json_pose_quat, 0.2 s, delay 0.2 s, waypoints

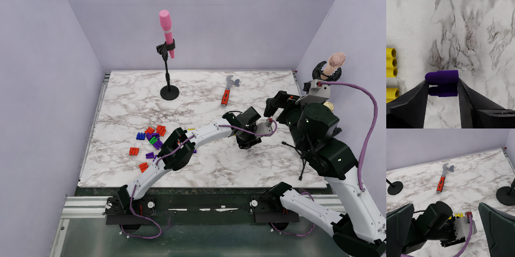R 242 -251 403, 99 -4 -15, -7 -98 -18, 87. L 269 -221 44, 2 -60 -80, -100 -5 2, 36. Camera -174 46 947, 51 -1 -86, -1 -100 0
{"right": {"position": [0.242, -0.251, 0.403], "rotation": [0.046, -0.754, 0.085, -0.649], "gripper": 0.087}, "left": {"position": [0.269, -0.221, 0.044], "rotation": [0.223, 0.689, -0.652, 0.224], "gripper": 0.036}}

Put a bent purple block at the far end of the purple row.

{"right": {"rotation": [0.046, -0.754, 0.086, -0.650]}, "left": {"position": [0.264, -0.237, 0.037], "rotation": [0.238, 0.670, -0.660, 0.244], "gripper": 0.020}}
